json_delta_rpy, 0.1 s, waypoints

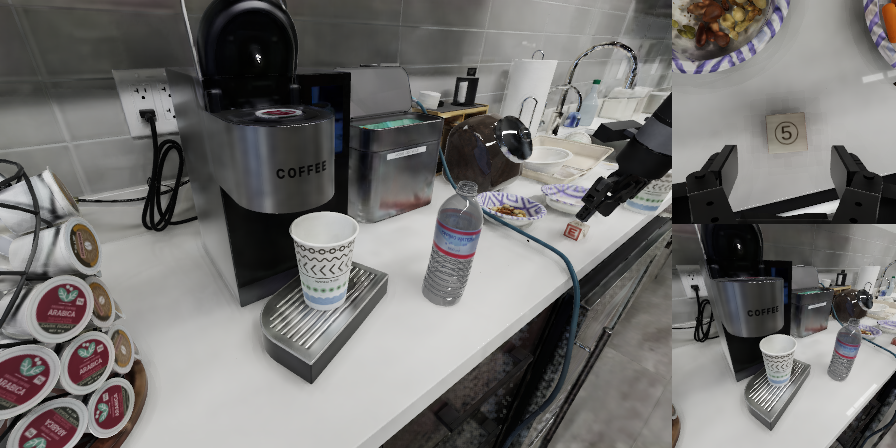R 521 -131 70, 30 -7 -95, -21 -98 0, 58. Camera 333 630 357, 72 -50 -48, -56 -83 1

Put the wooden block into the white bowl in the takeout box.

{"arm": {"position": {"x": 4.9, "y": -3.6, "z": -11.3}, "rotation": {"roll": 0.1, "pitch": -0.3, "yaw": 2.5}}}
